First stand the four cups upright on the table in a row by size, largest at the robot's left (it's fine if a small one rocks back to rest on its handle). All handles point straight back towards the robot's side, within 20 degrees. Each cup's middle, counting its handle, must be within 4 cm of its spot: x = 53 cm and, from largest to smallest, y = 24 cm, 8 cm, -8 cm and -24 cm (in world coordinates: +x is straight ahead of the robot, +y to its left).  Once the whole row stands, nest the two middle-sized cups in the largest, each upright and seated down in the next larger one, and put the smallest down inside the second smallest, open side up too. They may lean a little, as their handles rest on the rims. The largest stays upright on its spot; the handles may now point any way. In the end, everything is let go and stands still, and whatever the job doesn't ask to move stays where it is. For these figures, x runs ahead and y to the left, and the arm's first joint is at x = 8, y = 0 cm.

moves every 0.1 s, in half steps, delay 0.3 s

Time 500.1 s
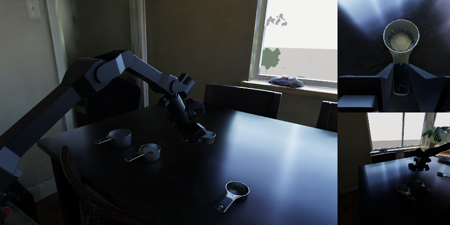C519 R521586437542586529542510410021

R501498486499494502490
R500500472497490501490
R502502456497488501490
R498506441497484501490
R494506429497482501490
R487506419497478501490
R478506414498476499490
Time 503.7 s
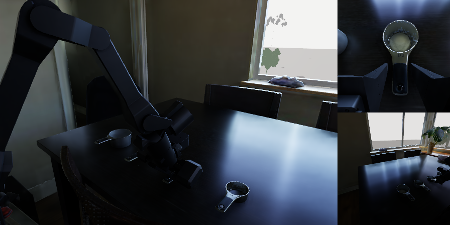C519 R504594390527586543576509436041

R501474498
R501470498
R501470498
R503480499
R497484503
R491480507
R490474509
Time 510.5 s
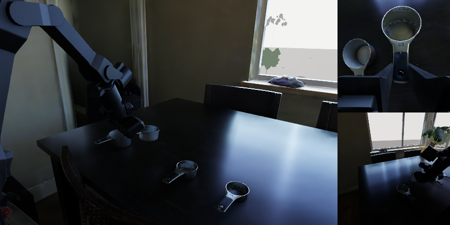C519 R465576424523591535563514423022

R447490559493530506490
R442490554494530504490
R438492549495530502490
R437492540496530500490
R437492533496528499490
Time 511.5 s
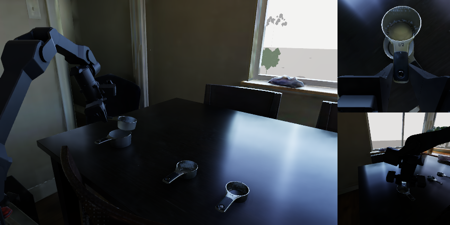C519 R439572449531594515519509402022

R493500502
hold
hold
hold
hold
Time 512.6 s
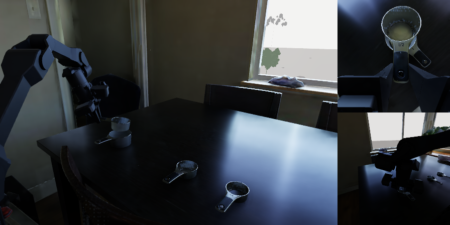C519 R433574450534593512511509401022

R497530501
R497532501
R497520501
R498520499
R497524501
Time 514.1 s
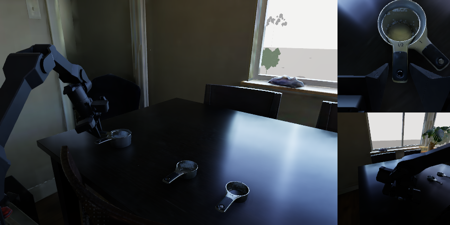C519 R432588450534593512511509401038

R499488497
R499476497
R499468497
R501468498
R506472496500500500508
R513474494500498500508
R517474496500496500505
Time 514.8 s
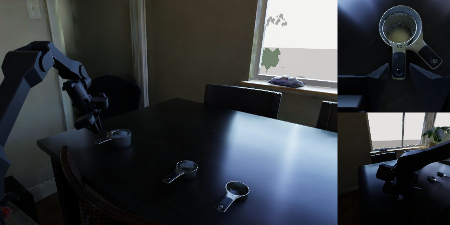C519 R433584449534593512511509401038

R514478497
R505488498
R502496501
hold
hold
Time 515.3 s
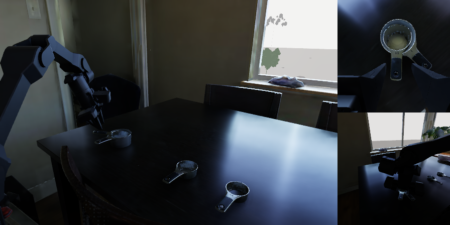C519 R436578448534593512512509401046

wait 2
R503500499
R514500497499498502500
R529502492499494504500
R547502489499492504500
R560504483497488503500
R570508476497486503500
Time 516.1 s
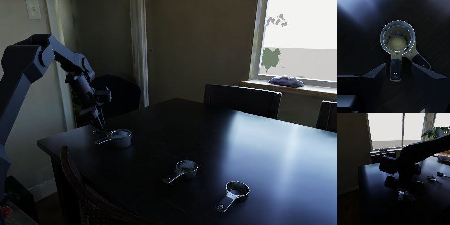C519 R437578448533594513514508401046

R579508469499484502500
R587508464499482502500
R591508454499478502500
R592506446499478502500
R593508438501476498500
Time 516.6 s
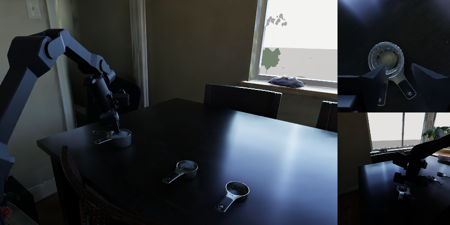C519 R454580442528595515524508403046

R592508431501476496500
R586508424503474497500
R580506418504474495500
R572506415504474491500
R564506414504476489500
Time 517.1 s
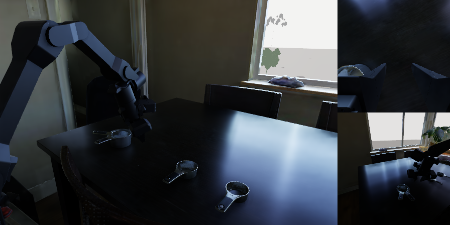C519 R477582427525595521543508410046

R555504414503478488500
R546506415503478488500
R538504420503480488500
R531504428501480486500
R521502435501482487500
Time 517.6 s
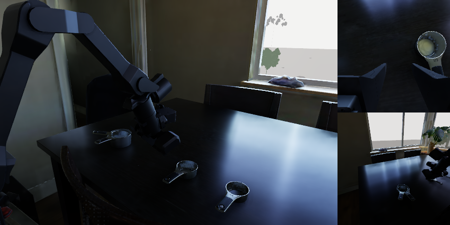C519 R494583406526592529561507421046

R518502443500486489500
R511502455499490491500
R507502466501492492500
R503500482501494496500
R501500492
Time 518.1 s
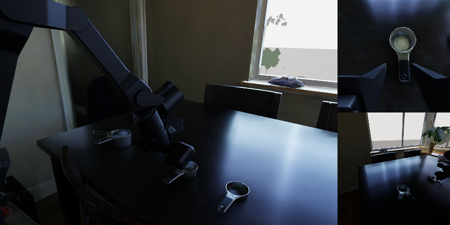C519 R500584389530589534573502432046

hold
hold
hold
hold
R499512502
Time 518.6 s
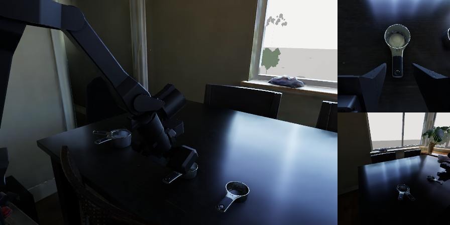C519 R501584386531588536575500434046

R499524502
R499530502
R500522500
R500522500
R498526499
R500528500
R500518500
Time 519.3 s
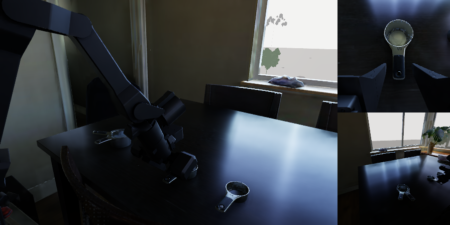C519 R501589386531588536575500434046

R500512500
R500512500
R500508500498500499464
R500502500498500499464
R500500500500500500480
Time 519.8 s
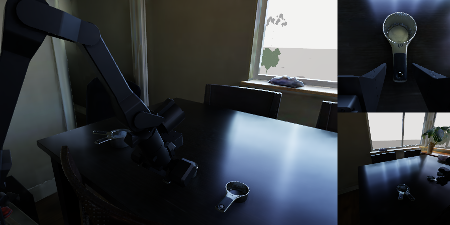C519 R501593386531588536575500434046

R501500498500500500491
R498502499500500500491
R498502499500500500491
R500488500
R498478499
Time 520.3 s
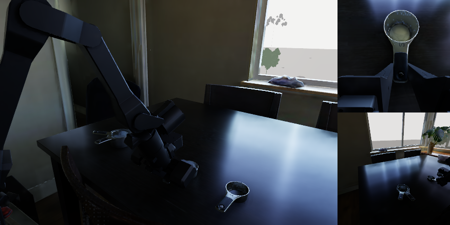C519 R501594387531588536575500434021

R500474500
R500472504
R497472512500496500490
R497472514
R497474512500496500490
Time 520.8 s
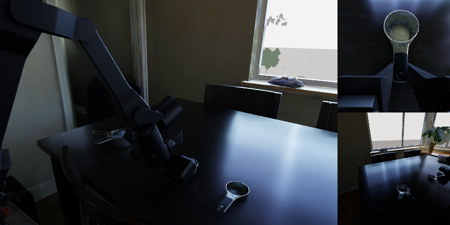C519 R501591386531588536575500434021

R499484508
R500494504
hold
hold
R494498515498494499490
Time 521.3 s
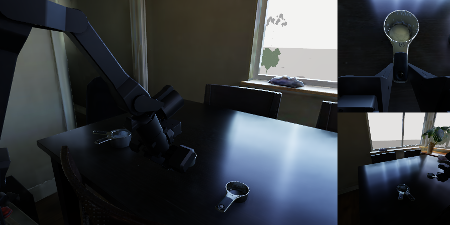C519 R500585389530588536577500436021

R471488557496478500490
R437478611492458503490
R399468647490442503490
R365462657488434504490
R341460646488432504490
R339462619488436502490
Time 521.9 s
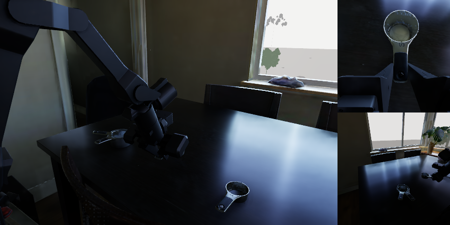C519 R491582403522590538588499452021

R359468584491448501490
R408480548494468500490
R463492518497488501490
R495500502
hold
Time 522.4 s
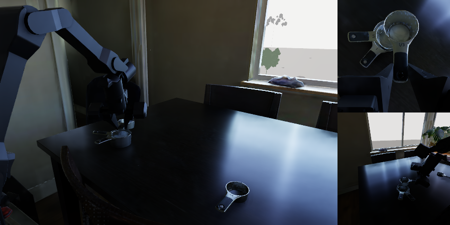C519 R456574433500594535600499503021

hold
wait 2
R498512499
R499524497
R497530497
R497530497501500498490
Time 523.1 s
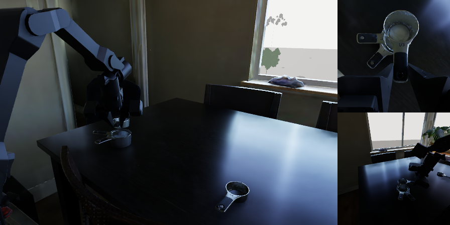C519 R453574434499594534600499506021

R498530499
R498530499
R496530499
R498518499
R499520497
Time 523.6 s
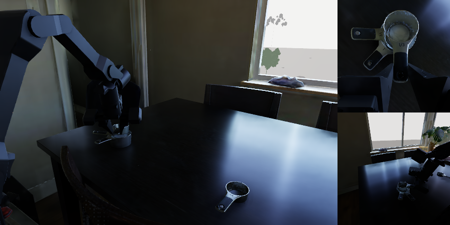C519 R453580433499594535600498506021

R501524498
R499520497
R498512499
R498512499
R500508500500500500518
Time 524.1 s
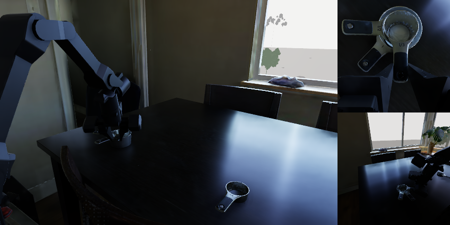C519 R452586433499594535600498506021

R501504498500500500518
R500500500500500500513
hold
hold
hold
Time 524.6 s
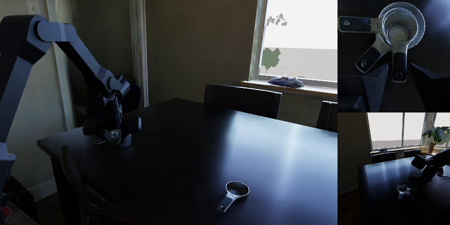C519 R452588433499594535600498506040

hold
R500486500
R498476499
R500470500
R500470500
R500480500
R507482498502502501507
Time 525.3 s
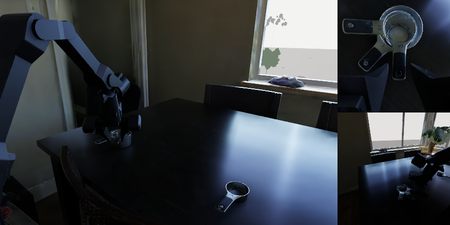C519 R452585433499594535600498506039

R512478496502502501507
R517472496502502501505
R512478496
R505490498
hold
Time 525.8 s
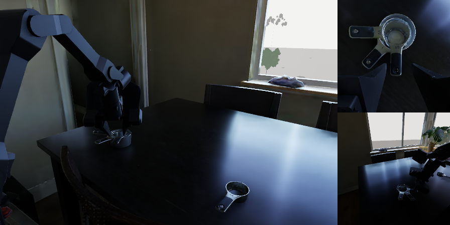C519 R453580433499593535600499505046

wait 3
R510500497500504500500
R536502491500508500500
R572504477502516501500
R608508461504522500500
R633512441504528500500
